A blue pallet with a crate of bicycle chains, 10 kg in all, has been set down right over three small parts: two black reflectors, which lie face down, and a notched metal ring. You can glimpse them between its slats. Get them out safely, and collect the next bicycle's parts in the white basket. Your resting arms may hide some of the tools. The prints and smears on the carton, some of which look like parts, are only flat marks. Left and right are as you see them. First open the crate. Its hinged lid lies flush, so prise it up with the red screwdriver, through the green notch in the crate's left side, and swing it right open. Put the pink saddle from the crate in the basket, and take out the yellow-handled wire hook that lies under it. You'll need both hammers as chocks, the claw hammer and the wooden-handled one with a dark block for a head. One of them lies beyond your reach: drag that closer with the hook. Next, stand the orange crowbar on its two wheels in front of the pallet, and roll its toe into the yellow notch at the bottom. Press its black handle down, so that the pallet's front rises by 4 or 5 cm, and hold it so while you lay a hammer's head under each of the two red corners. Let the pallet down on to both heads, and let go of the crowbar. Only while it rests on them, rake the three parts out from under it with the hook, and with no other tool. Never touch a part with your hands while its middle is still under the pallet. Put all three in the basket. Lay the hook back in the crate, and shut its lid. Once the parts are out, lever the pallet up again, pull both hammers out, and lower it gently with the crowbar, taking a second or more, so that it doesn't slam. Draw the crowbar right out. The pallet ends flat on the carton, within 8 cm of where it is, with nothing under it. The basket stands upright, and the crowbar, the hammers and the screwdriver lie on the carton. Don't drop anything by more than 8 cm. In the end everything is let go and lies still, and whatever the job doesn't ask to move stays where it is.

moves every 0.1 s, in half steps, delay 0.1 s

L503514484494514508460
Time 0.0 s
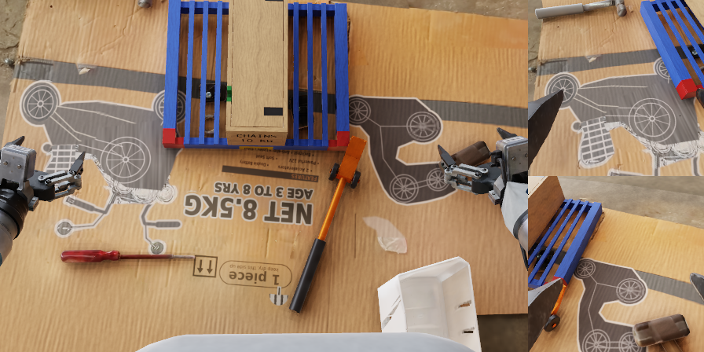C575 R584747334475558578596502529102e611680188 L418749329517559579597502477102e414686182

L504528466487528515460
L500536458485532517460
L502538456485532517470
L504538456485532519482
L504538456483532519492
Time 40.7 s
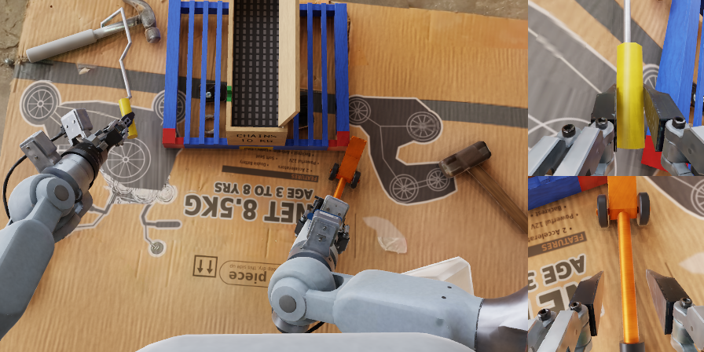C575 R534794311522581555593499463037e596696251 L437792355527565571576441525020e405693228

L498504494
L498504496
L498504496
L498504496
L498504496
L500502498
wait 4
L505494510499508488490
L509488520497514476490
L503482528499516474490
L507482526499516474490
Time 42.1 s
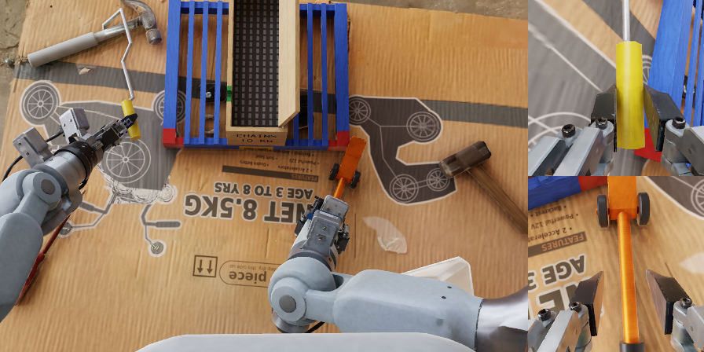C575 R534794311522581555593499463037e596696251 L440791356542562566569431520020e404692230

L503490490501508484490
L496494456
L506498430
L510496430
L505494432
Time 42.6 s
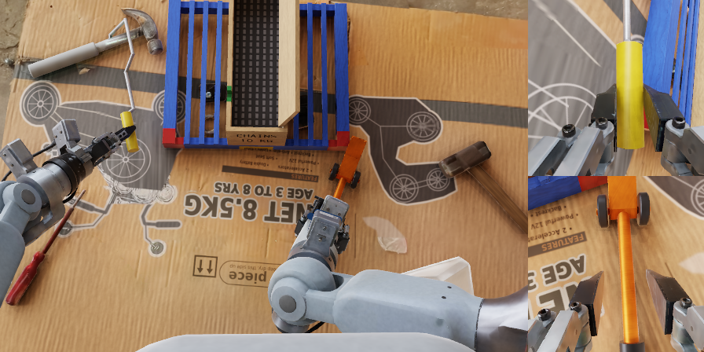C575 R534794311522581555593499463037e596696251 L439791346548559564565427519020e401690227

L504494430
L499492432
L497492432
L495492432
L495494432
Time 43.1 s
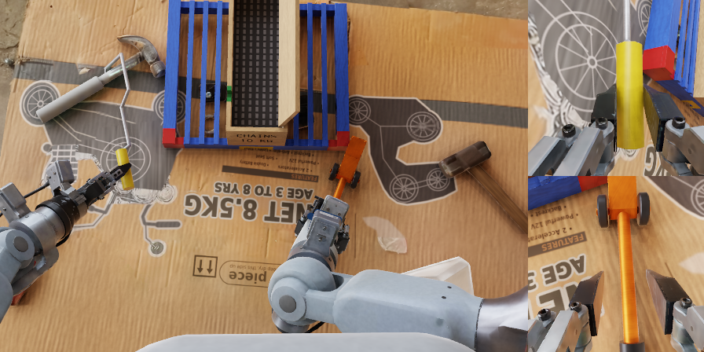C575 R534794311522581555593499463037e596696251 L438791328548559564565427519020e396685214

L502494462
L502492468e500492470
L498490466e500490468
L500494460
L503494478
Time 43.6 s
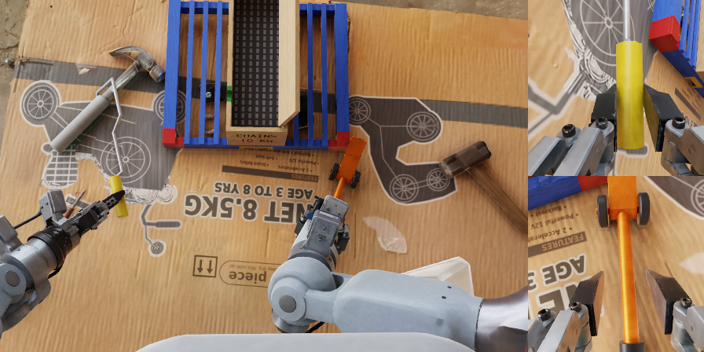C575 R534794311522581555593499463037e596696251 L436792314548560564565427519020e394681205

L503490488
L503488488
L503490486
L505490490
L504490494
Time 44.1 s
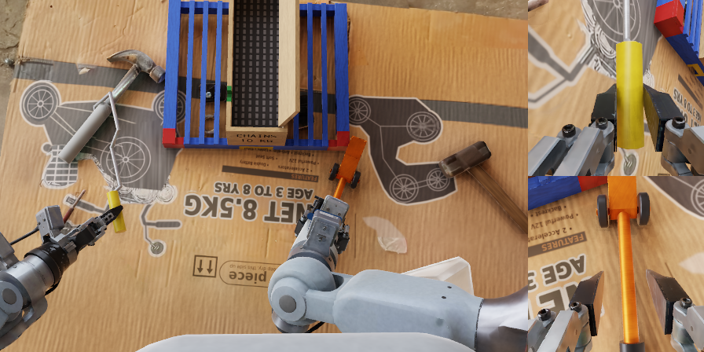C575 R534794311522581555593499463037e596696251 L435792309548560564565427519020e393679202

L504490494
L502490494
L502490494
L504490498
L506490504
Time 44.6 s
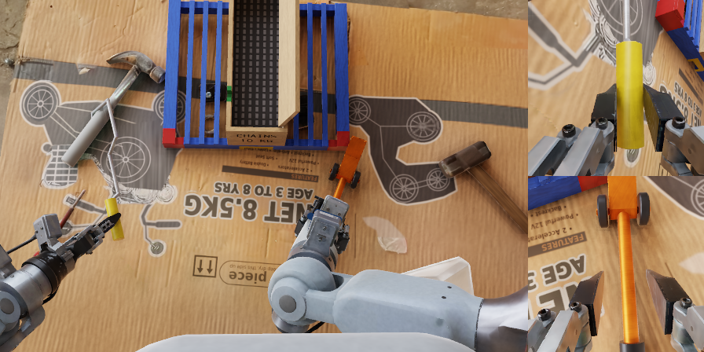C575 R534794311522581555593499463037e596696251 L434792306548560564565427519020e392678200

L506490508
L506490508
L506490508
L506492508
L504494506
L502498504
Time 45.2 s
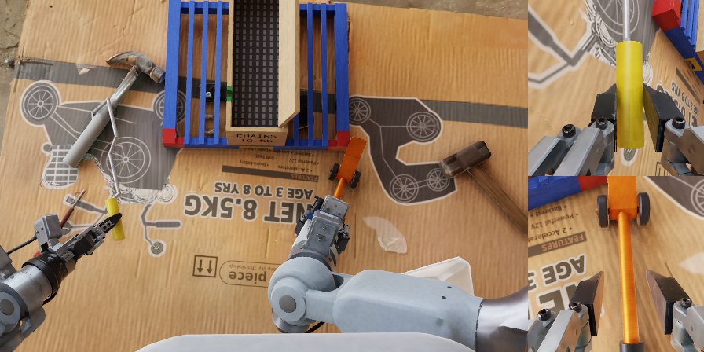C575 R534794311522581555593499463037e596696251 L435791306549559564565426518020e392678200

L502498504
hold
hold
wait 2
L494472496
L489442489
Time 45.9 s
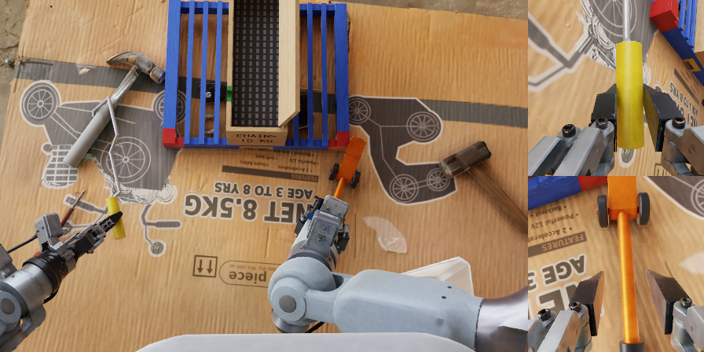C575 R534794311522581555593499463037e596696251 L435790306549558565565426518020e391676199

L489438487
L494462468501512514490
L493480448503522526490
L489494437503526528490
Re501504486 L491502437503524528490
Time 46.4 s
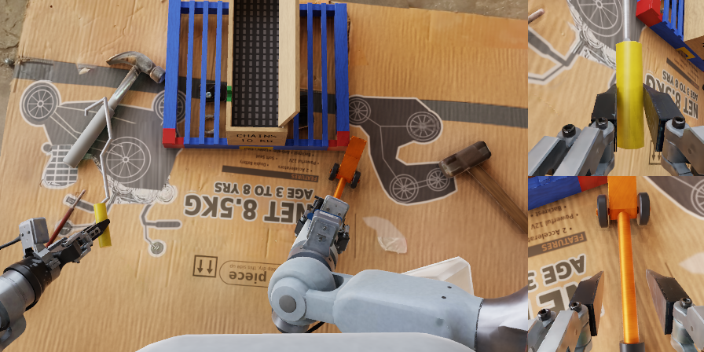C575 R534794311522581555593499463037e596696250 L432780300547563561575435509020e383664196

Re501504484 L489512435500522530490
R500502494 L491514433498524530490
L491514435499524528490
L489514437499524528490e488468495
L491516433498524530490e490470493
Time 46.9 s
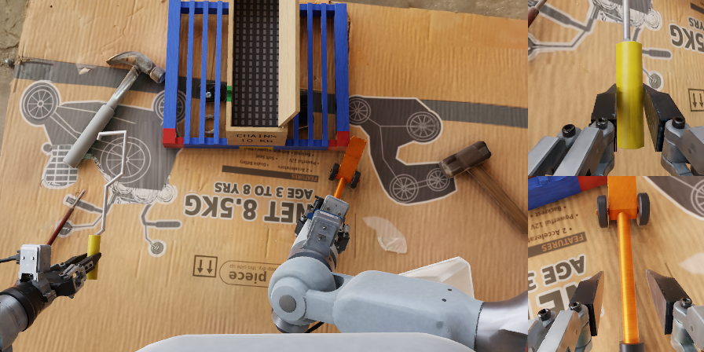C575 R534794311522581555593499463037e596696249 L428783285540575553590458490020e377653197

L489514439501522528490
L491516441501524528490
L489522437498524530490
R503512510e497506486 L493526448499520526490
R507524516e495506486 L496530458497518522490
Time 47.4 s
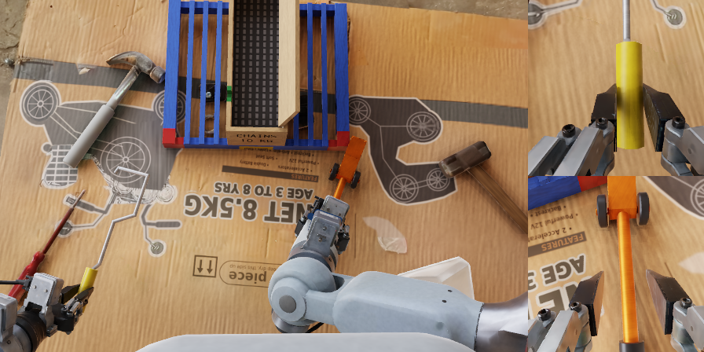C575 R533794312522580555593500464037e596696248 L424788270528585546594486468020e375648196

R513526515498500500500 L498528470497514518490
R511522513 L499522484499508512490
R509516512 L499522490500504506490
R507512512 L496522492500502506490
R503508510 L494518492500502506490
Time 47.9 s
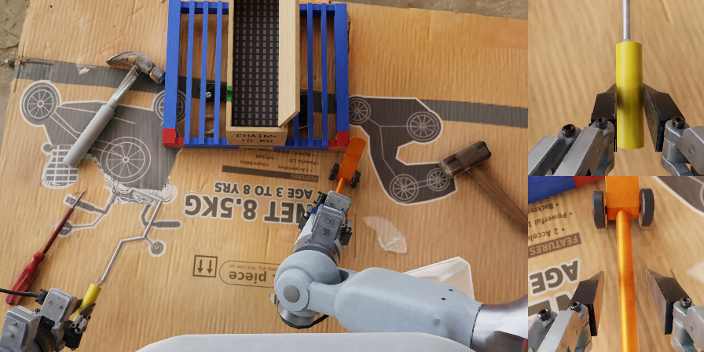C575 R535799314521581554593499464037e595697247 L424793266523587543592495461020e377651196

R503508510 L496516492
R503508510500500502500 L494516494500502504490
R503508510 L494516494500504504490
R507506510 L496514494
R508502508500500498464 L496508494498500502519
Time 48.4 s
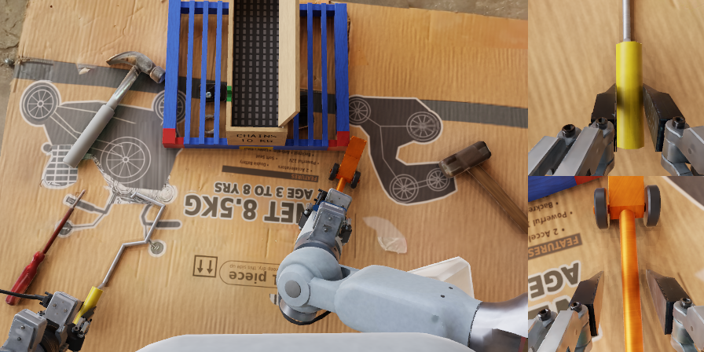C575 R535801315520581554593501465037e595697247 L424797266521588543591498459020e378654195

R504500506500500498464 L494506492498500502519
R504498504500502500476e498502494 L496504494498500502517
R502500504500500500487e498502492 L498504496500500502505
R500500502500500500487 L498502496
R500500502500500500487
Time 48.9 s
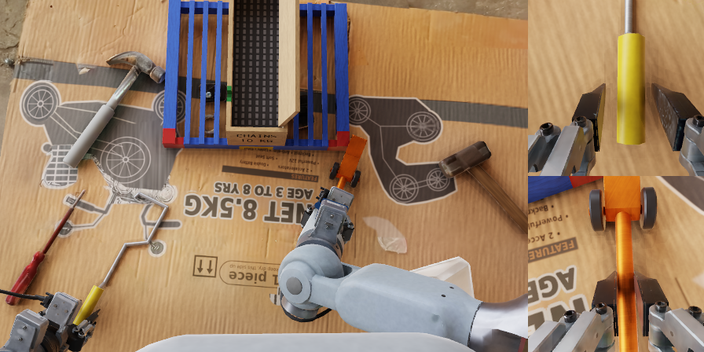C575 R536801316521581554593500464014e595697247 L424797265520588543591499459038e378654195

hold
hold
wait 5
R492464492492496502490 L498454494
R487430483486494503490 L497408486
R472420491480490507490 L525410511497496490500
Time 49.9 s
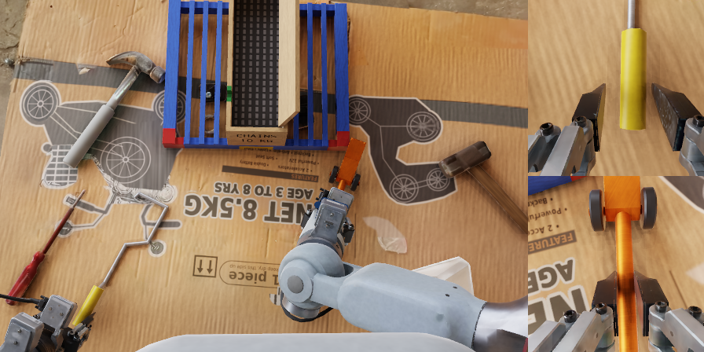C575 R536798314520584550594498466014e596697247 L421792263519589543592500460038e376650196

R460432492473486511490 L551434529493490482505
R450446491471484511490e505492520 L554452549495486480505
R448456493472484509490e489498523 L551464551495488482500
R438468489470486508490 L551466555497488484500
R434472493470486508490 L551464561497486484500
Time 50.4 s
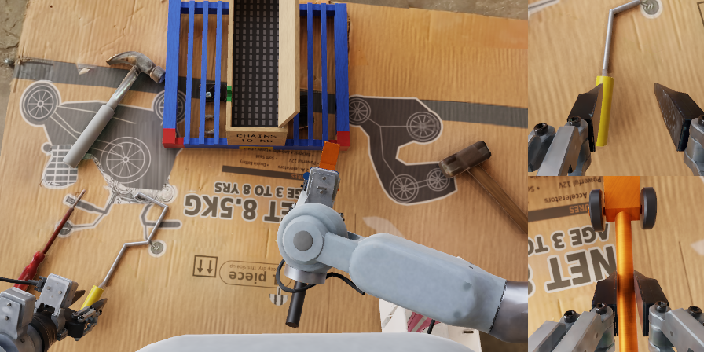C575 R523786307507597523598497481014e598694254 L432778271527588539594484471042e372642201

R436482497472486509490 L551466557497486482500
R440488499472486507490 L551464559497488482500
R440498501470486506490 L549466557495488484500e517538487
R438504505470486506490e446482575 L551464561497486484500e519544487
R443514513472488505490e442474583 L551464561497486482500
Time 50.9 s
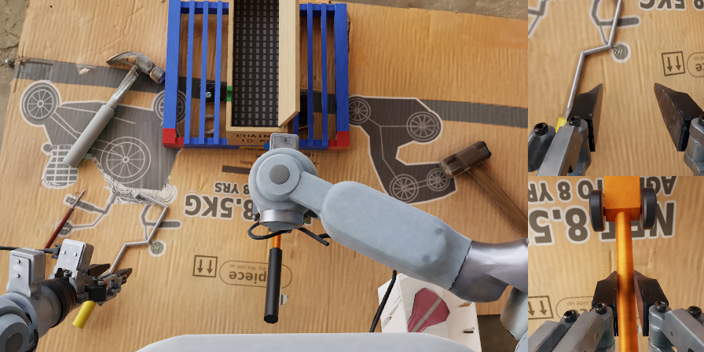C575 R507784302498600497600502494014e587694263 L443772281534587536594470483042e374648200

R449522521474486503490 L549464559497488484500
R475516519486492501490 L547464560497486484500
R499506512e496476536 L549462559497486484500
R510502505e512470537 L547464558497486484500
R508498508 L549464559497486482500e509532528
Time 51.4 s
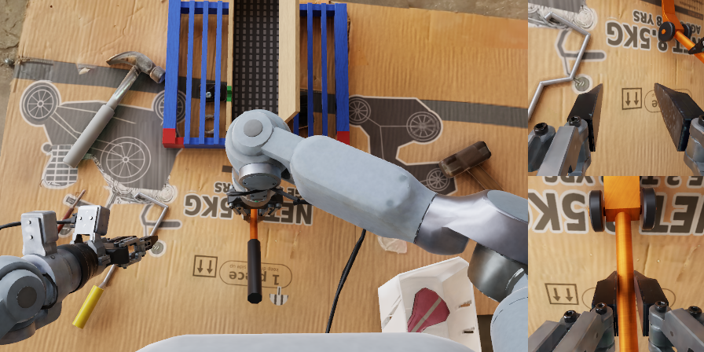C575 R498787304496598482600504501014e578689277 L456764294543583536589455498042e379659200

R506498508 L545466554499488484500e502522536
R504498504e504474530 L534474544499492490500
Re506466540 L530480534497492490500
R508498508 L519486521498496494500
L515488519500496496500e489492527
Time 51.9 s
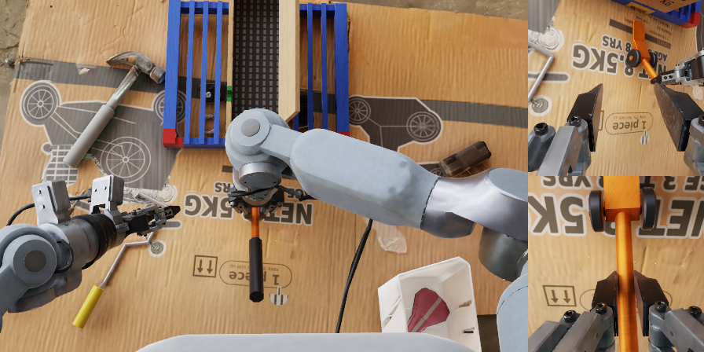C575 R499787305497598483600503501014e579684282 L464759303548580537584446506043e381665205

Re502472530 L517488519500496494500e486490531
Re502466536 L515488517500498496500
R506500506 L513490515498496496500
L513490515
L513488517500498494500e493496522
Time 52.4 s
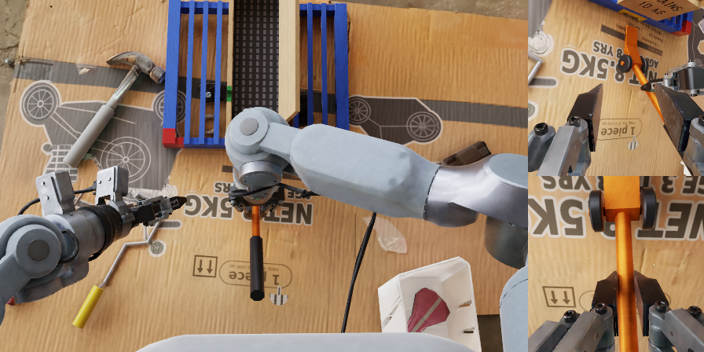C575 R499786305497598483600504502014e579681286 L466757306549579538582444510043e380665209

Re499474526 L513488515500498494500e491492524
Re499472526 L507494514500498498500
R506500504 L508496508
L506496506
L504496504
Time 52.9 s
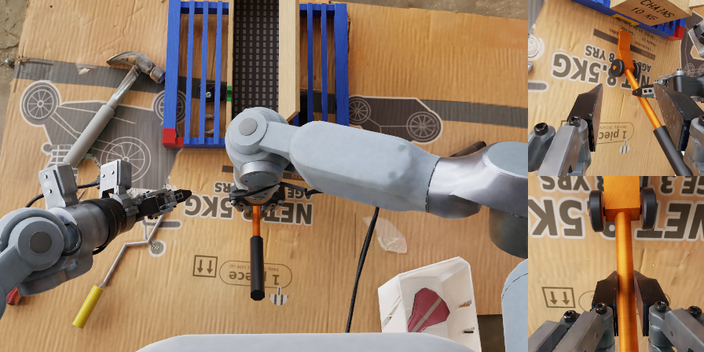C575 R499787305497598483600503501014e579678289 L468756308550578538581442512043e380665211

L504496504
L504496504
L502496504
L502498502
hold
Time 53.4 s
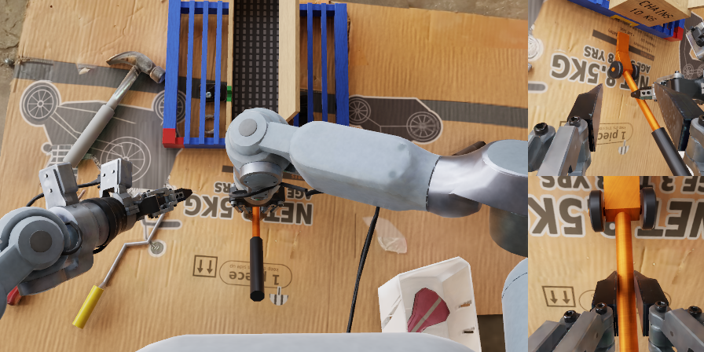C575 R499787305497598482600504501014e579678289 L469756308551577538580442512043e380666212

hold
R500514504502502500490 L515492479486502497500
R499526510504504500490 L530486459472502495500
R503520518 L536478458472504493500
R499508524 L536478458472504493500e490490538
R496502536 L534482454470504494500e488488545
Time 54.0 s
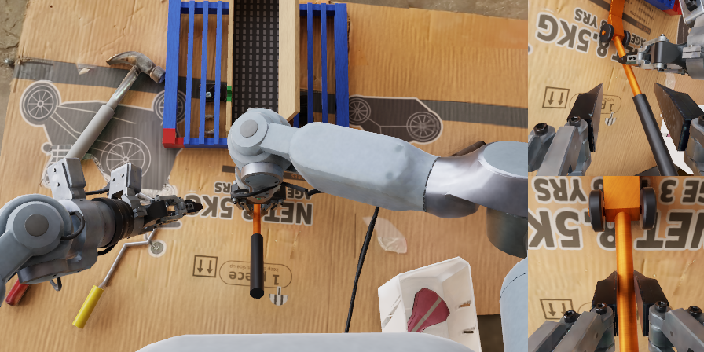C575 R499790308496599484600504499014e578678289 L475753300555581522578441522043e380667214

R498500538 L532482454470506496500
R498502538506500500490 L536484454470504494500
R498506540512500501490 L540484458470504494500
R499504522508500500490 L523494477484502497500e496496534
R500502504 L521498485488502497500e496494536
